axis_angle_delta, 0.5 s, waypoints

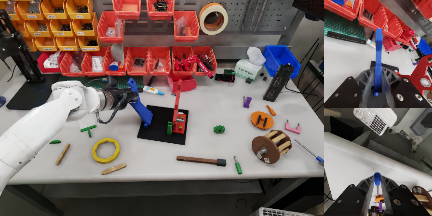R 464 -497 39, 38 25 -89, -54 84 1, 14. L 618 203 117, 68 -42 -60, -6 -85 53, 12. Camera 85 38 672, 67 7 -74, 10 -99 0

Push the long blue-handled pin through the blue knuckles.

right position: 0.2 1.3 2.3; rotation: -0.12 0.10 -0.99 2.1; gripper: 0.0
left position: 0.0 0.0 0.0; gripper: 0.0
